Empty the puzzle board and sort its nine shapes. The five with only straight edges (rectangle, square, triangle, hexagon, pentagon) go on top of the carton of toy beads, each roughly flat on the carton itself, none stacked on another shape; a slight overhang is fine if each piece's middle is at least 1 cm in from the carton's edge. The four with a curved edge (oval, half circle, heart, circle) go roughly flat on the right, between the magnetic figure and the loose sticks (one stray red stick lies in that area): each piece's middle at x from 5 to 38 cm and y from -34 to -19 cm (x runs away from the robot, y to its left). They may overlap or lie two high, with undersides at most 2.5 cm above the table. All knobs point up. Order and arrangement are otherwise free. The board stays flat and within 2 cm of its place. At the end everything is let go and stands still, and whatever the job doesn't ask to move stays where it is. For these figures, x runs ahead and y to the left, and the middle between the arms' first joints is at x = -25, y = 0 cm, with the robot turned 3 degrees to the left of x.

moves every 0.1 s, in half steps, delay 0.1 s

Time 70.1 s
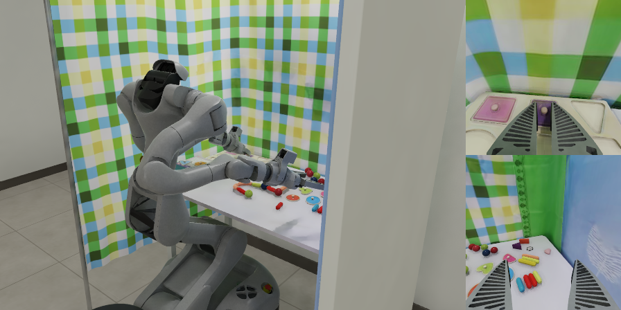C520 R582667622581535548550501414119e439628541 L523703803545553572585500447018e413659698

L499506498
L499506498
hold
L499502498500500500490
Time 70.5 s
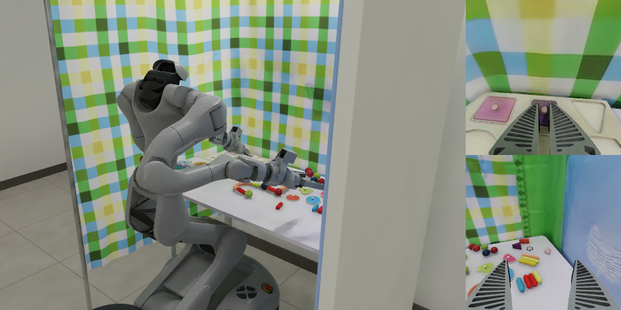C520 R582667622581535548550501414119e439628541 L523704803545554571585500447018e413659698

L499500498500500500490
hold
hold
hold
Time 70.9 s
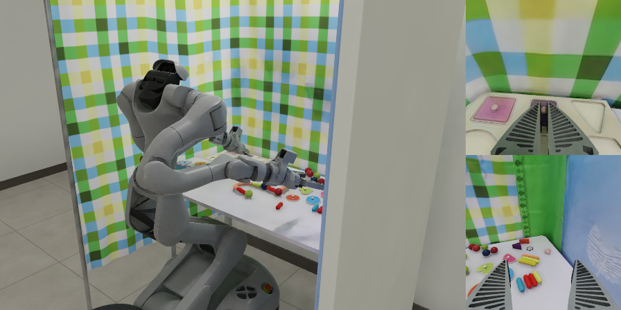C520 R582667622581535548550501414119e439628541 L523704803545554571585500447011e414659698

hold
L503496500
L504490502
L504460502
L504434502
L507424502
L507424499
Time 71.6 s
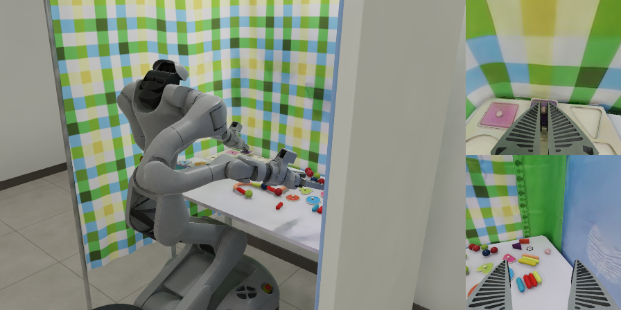C520 R582667622581535548550501414119e439628541 L522694803544554571585500447011e415658699

L506452501
L506480501
L503496500
L503496500
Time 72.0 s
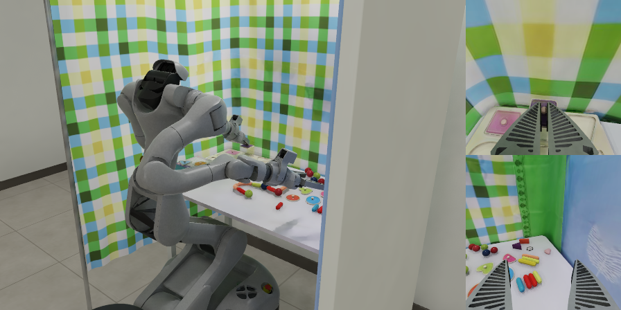C520 R582667622581535548550501414119e439628541 L523689803545554571585500447011e416658700

L504496499
L503498500
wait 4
L484500477
L466500453
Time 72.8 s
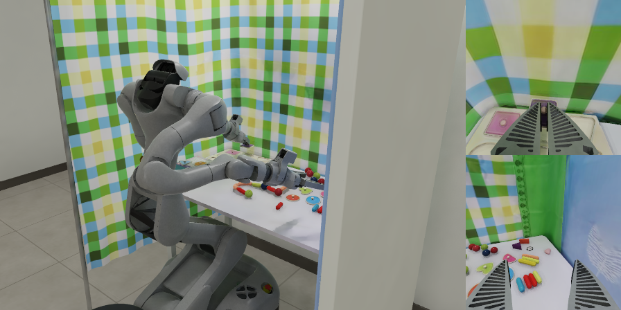C520 R582667622581535548550501414119e439628541 L522687802545553572585500447011e414659697

L444506419498502501500
L430510400
L421512389498504501500
L419512386
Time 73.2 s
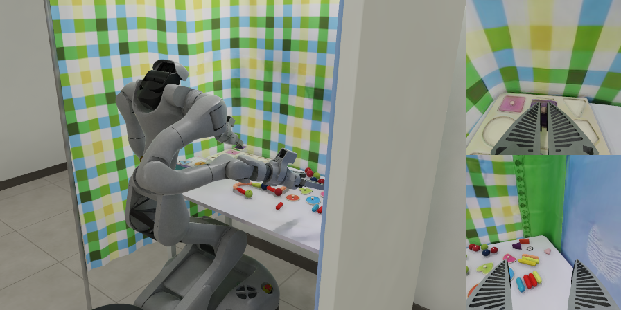C520 R582667622581535548550501414119e439628541 L511686784547553571584499445011e404664685

L414512387498504501500
L417514387e396502415
L421514394500504503500
L428510404
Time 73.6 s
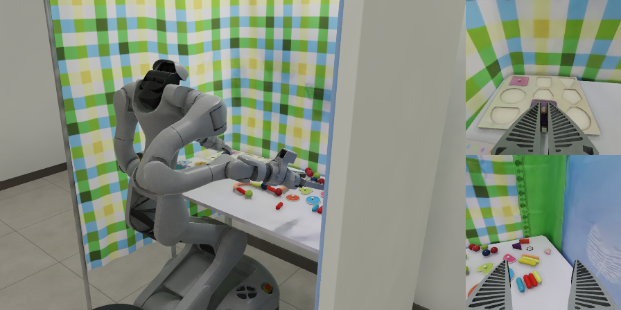C520 R582667622581535548550501414119e439628541 L495687763548553570582499443011e386666669

L442520421
L451530437498502501500
L469536466
L486540486
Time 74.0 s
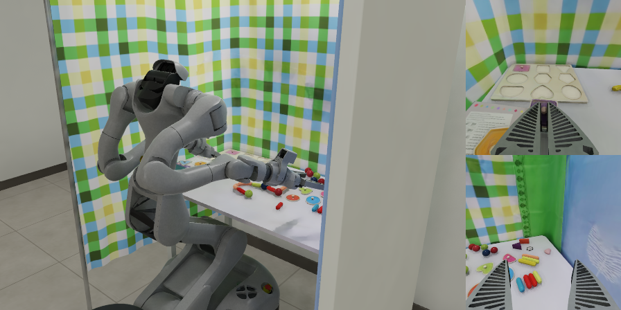C520 R582667622581535548550501414119e439628541 L486692750549554568581499442011e372662659

L495528497
L497516500
L498506501501500502524
L498502501501500502524
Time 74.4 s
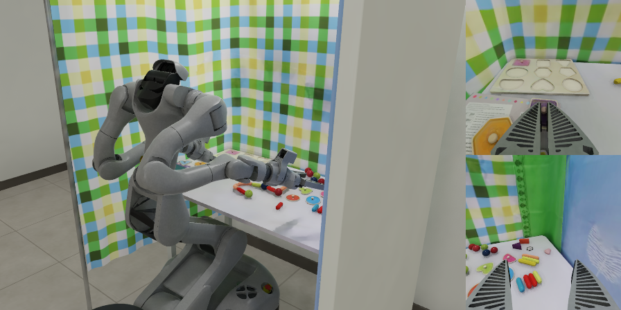C520 R582667622581535548550501414119e439628541 L486696749549554568581499442020e369660658

L498500501503500500514
hold
hold
hold
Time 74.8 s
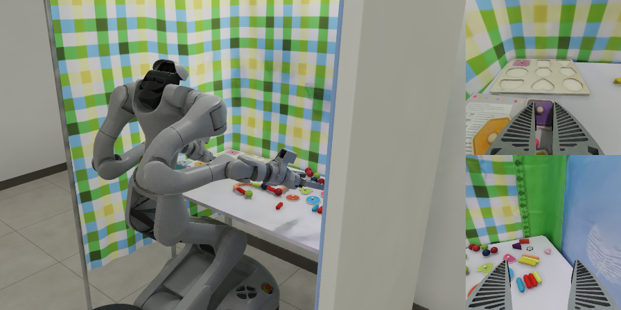C520 R582667622581535548550501414119e439628541 L486696750549554569581500442032e368660658

hold
L498480501
L500458503
L511460545499494498500
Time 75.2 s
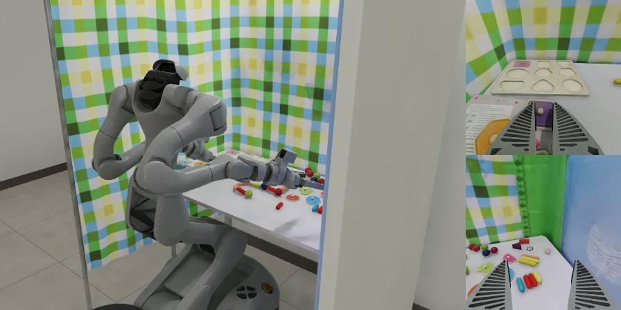C520 R582667622581535548550501414119e439628541 L485692750549554569581500442032e372662660

L523470587499490498500
L533480615500488500500
L536488626500488500500
L537492630500488497500
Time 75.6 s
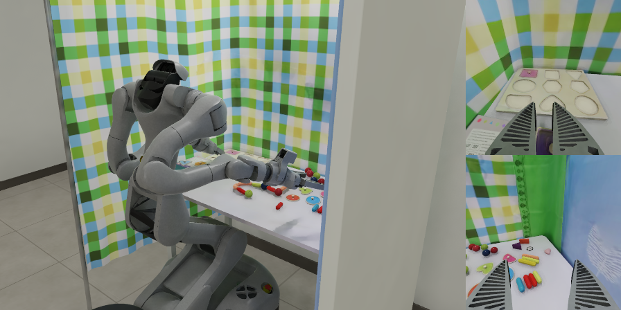C520 R582667622581535548550501414119e439628541 L490690771543554572586500449032e385665670

L539492629500488497500
L539498629500488497500
L536502631502488499500e557476591
L532510617502490499500e545474580
